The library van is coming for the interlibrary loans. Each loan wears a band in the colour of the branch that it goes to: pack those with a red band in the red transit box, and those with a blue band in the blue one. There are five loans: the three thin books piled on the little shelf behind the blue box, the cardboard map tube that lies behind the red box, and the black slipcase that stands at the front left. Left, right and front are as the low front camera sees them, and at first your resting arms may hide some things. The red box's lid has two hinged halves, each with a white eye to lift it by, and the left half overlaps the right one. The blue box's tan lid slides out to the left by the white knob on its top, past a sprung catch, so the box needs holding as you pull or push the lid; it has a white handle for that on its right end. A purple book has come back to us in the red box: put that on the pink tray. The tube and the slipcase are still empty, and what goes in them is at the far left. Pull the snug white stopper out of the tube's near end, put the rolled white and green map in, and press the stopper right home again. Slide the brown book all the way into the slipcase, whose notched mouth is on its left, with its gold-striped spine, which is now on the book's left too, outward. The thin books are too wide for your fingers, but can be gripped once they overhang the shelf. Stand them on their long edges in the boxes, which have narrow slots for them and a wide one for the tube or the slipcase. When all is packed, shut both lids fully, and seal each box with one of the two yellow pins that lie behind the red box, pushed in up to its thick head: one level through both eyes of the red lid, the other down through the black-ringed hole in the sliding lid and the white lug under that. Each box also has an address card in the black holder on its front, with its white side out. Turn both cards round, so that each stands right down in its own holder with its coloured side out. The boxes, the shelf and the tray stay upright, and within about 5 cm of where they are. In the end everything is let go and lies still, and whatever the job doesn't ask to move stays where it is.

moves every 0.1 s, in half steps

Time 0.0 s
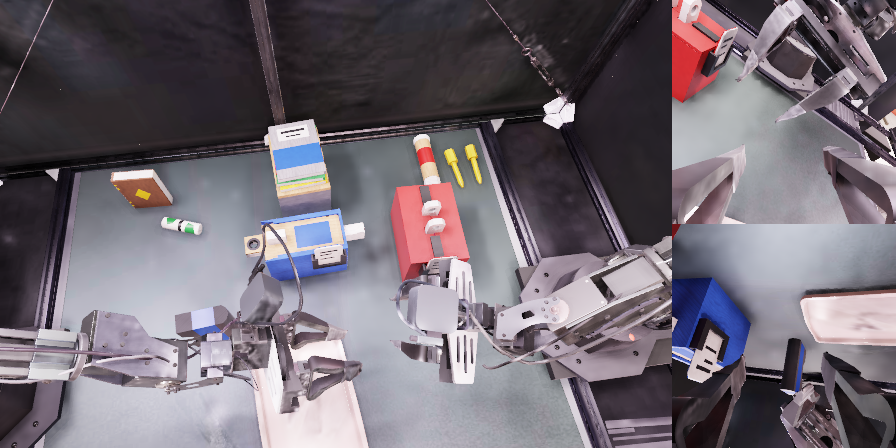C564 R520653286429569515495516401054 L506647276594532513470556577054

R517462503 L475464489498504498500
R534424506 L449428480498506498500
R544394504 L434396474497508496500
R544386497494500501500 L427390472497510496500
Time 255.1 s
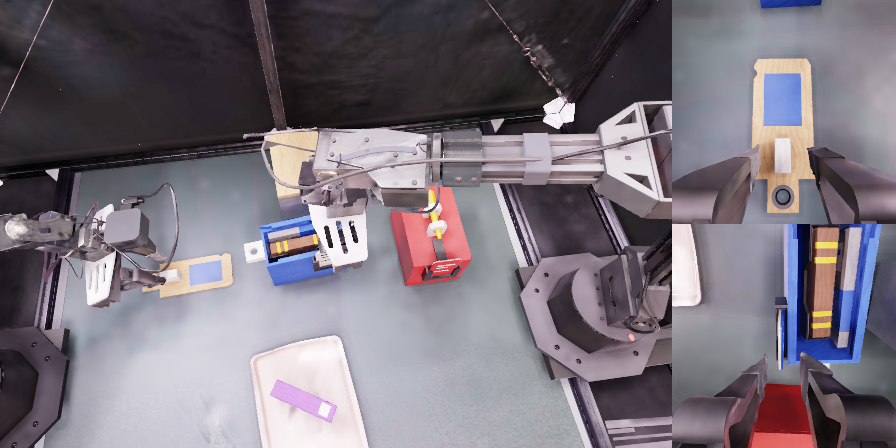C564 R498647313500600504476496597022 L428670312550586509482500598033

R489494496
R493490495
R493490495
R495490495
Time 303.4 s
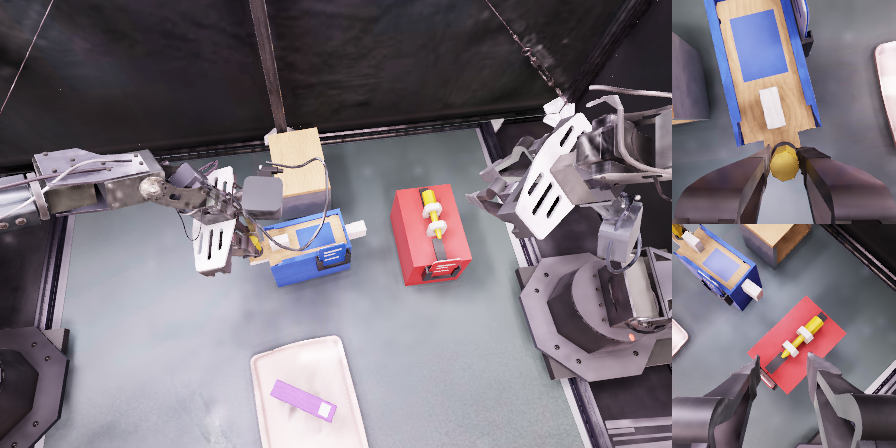C564 R543615318460587530559500580032 L469654316537593502496499600017

L498518502
L498518502
L498516502
L498510502
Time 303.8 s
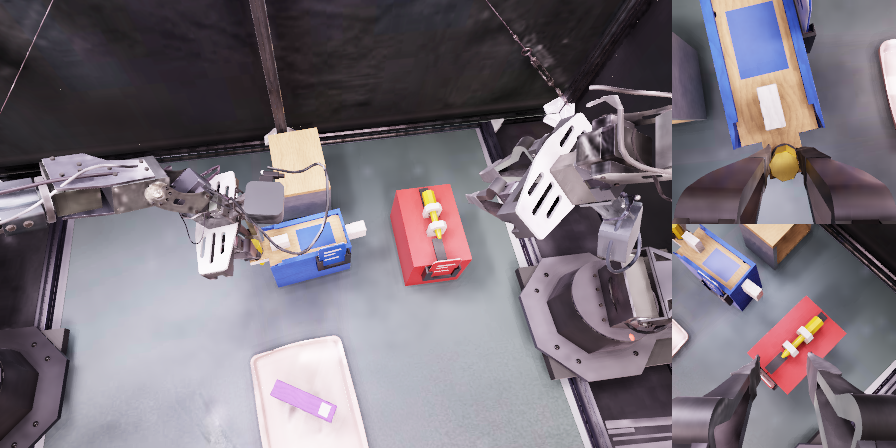C564 R543615318460587530559500580032 L470657316537593502496499600017

L498504502
L496504503
L496504503
L498504500
L498504500
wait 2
L498502500500498500517
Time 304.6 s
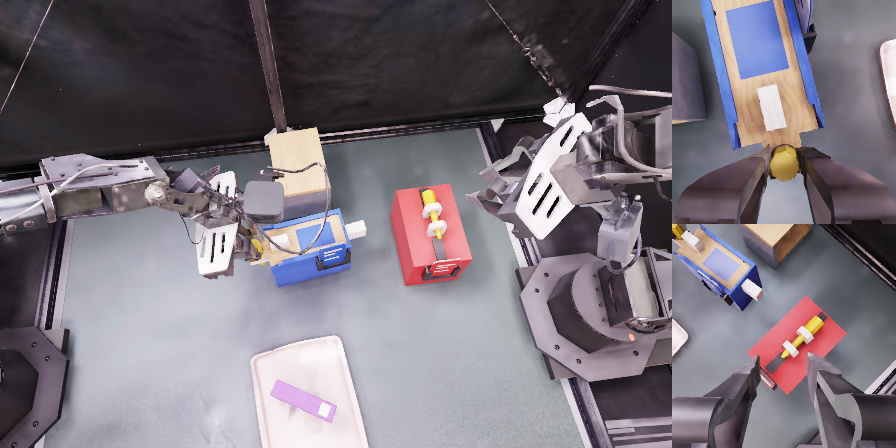C564 R543615318460587530559500580032 L470657316537593502496500600018

L498504500500498500517
L498500500500500500512
hold
hold
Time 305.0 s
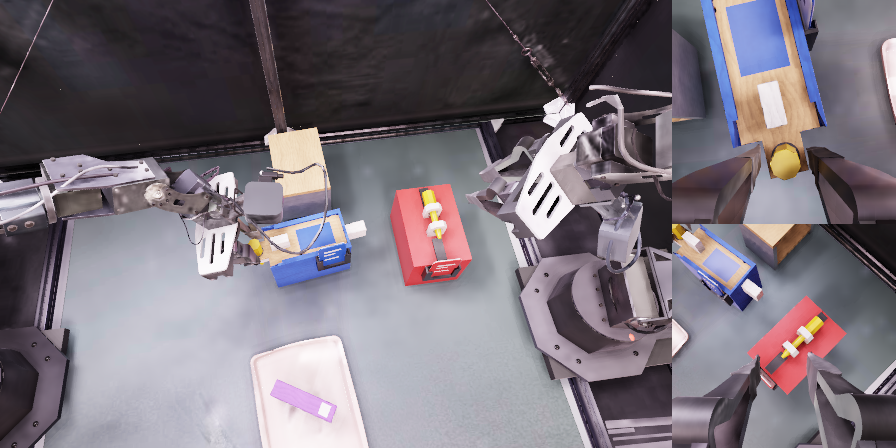C564 R543615318460586530559500580032 L469658316537593502495500600032

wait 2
L492458500
L479420498
L458398496500492500500
L442394495502486498500
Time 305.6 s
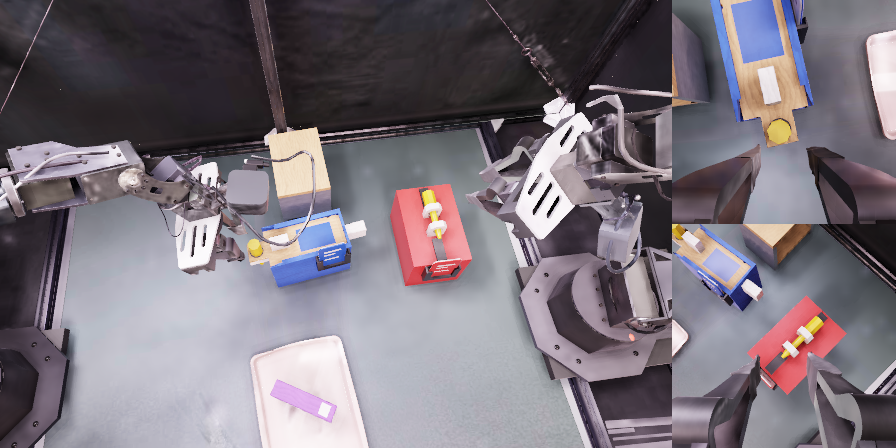C564 R543615318460586530559500580032 L463647315535594501493501600032

L431422491502482500500
L422450487500480502500
L427472484501480504500
L427476484501480504500
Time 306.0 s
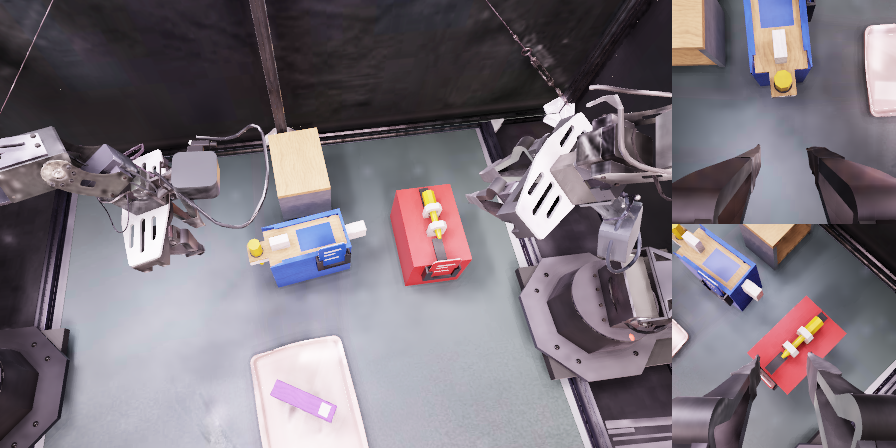C564 R543615318460586530559500580032 L451638313533594506481501598032

L424478485499480504500
L428480486499482504500
L426482486499480506500
L428482486499480506500
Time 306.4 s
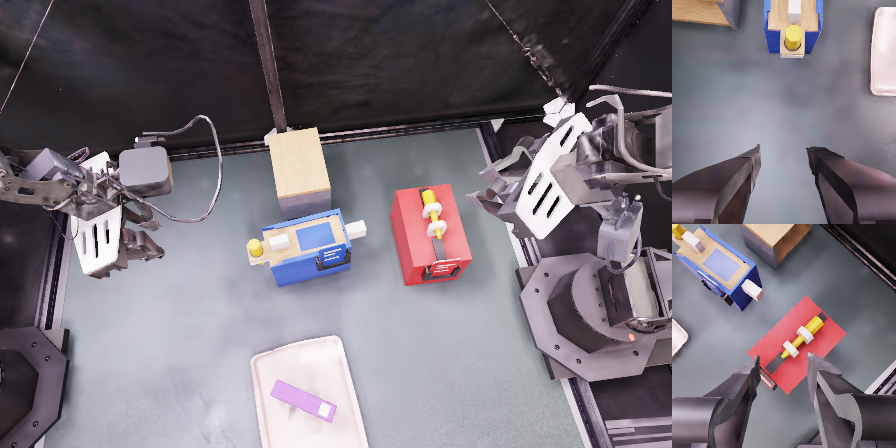C564 R543615318460586530559500580032 L440635310530595508470501595032

L430484487499482504500
L454490493499488504500
L462494493499490504500
L464496493499492504500
